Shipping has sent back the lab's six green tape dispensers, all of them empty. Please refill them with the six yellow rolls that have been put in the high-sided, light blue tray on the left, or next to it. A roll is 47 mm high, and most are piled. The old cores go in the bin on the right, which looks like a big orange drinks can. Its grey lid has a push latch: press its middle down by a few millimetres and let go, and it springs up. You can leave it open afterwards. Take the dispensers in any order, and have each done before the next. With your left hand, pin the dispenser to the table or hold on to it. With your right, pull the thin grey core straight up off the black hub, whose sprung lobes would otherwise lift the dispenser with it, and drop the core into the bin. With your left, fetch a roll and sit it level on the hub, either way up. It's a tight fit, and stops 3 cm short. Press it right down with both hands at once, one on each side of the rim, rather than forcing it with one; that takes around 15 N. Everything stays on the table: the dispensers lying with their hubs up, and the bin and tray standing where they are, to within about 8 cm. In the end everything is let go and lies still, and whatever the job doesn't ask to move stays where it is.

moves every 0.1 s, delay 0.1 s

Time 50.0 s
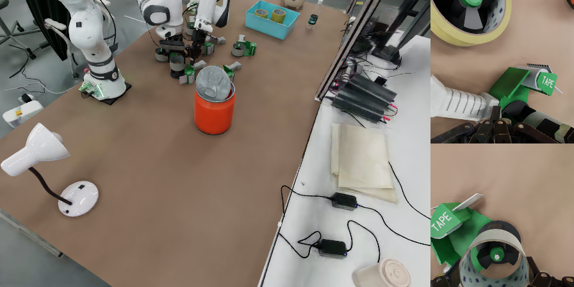C554 R461698524500600500400500505081e387548490 L479706531476583449463444426000e518586651

R499486500 L502489505
R499484500 L504477509
R499489501 L503479508
R499496501 L501492505
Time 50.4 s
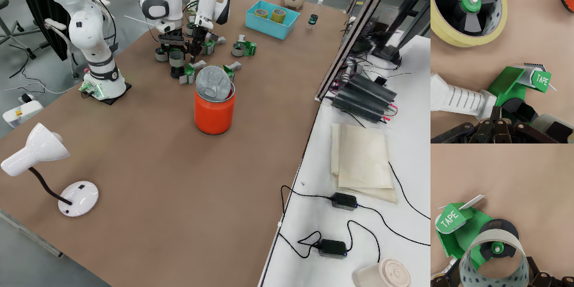C554 R461692523500600500400500505081e380547489 L480700533476583450463444426000e518583653

R499502500 L498503500
L499501498
L501497498
hold
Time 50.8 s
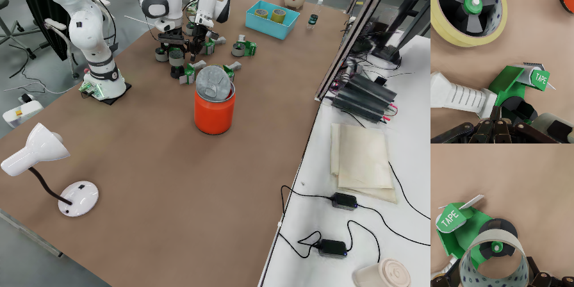C554 R461692524500600500400500505081e379547489 L480700533476583450463444425000e519582654

hold
hold
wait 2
R506495493499501501490 L503492507
R513490485498502501490 L507485514
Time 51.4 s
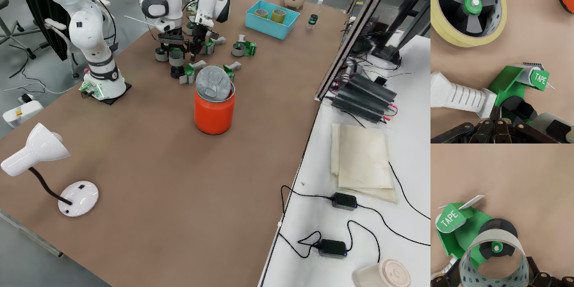C554 R461692523500600500400500506081e379547488 L480700534476583450463445425000e519580655

R519484477496503502490 L514482523501500499500
R519482476496504502490 L517485526503501498500
R519482476496504502490 L518492527505501497514
R520483475496504501490 L520495527506501497500
